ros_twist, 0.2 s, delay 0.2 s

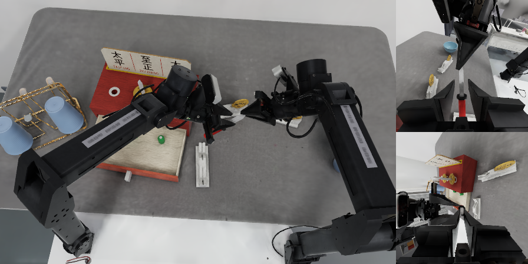R 329 -131 224, 12 75 -65, 1 -65 -76, 9. L 316 -88 211, 9 -86 -51, -97 -20 16, 28. Camera -1 -8 876, 38 0 -92, 5 -100 2

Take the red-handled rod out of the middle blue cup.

right_twist: {linear: {x: 0.000, y: 0.000, z: 0.000}, angular: {x: 0.00, y: 0.00, z: 0.00}}
right_gripper: {position: 0.000}
left_twist: {linear: {x: 0.001, y: -0.014, z: -0.005}, angular: {x: 0.03, y: -0.01, z: 0.02}}
left_gripper: {position: 0.000}
